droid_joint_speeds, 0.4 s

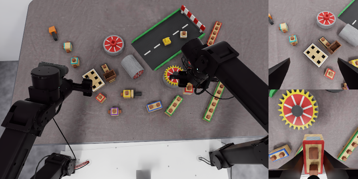R joints 23 96 81 -74 1 30, 280 -190 124, 1 -1 -100, -13 -99 1, 31. L joints -15 62 55 -38 -2 -1, 309 231 190, 67 -15 -72, -22 -97 0, 91. Camera 76 32 765, 30 -1 -95, -5 -100 0

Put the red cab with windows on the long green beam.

[-0.50, -0.61, -0.68, 0.07, -0.02, 0.04, 1.00, 0.00, 0.00, 0.00, 0.00, 0.00, 0.00, 0.00]
